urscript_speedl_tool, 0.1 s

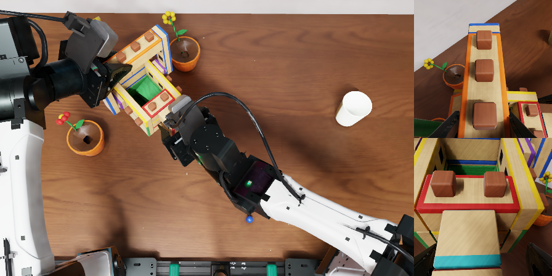R -67 670 283, -59 39 71, 76 -3 65, 65. L -157 542 339, 62 53 58, 68 1 -74, 31. Camera 901, 0 94 34, 100 0 0

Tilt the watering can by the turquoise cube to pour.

speedl(in_tool([0.000, 0.000, 0.000, 0.00, 0.00, 0.00]), a=5) # right
rq_move(69) # right
speedl(in_tool([0.000, 0.000, 0.000, 0.00, 0.00, 0.00]), a=5) # left
rq_move(255) # left
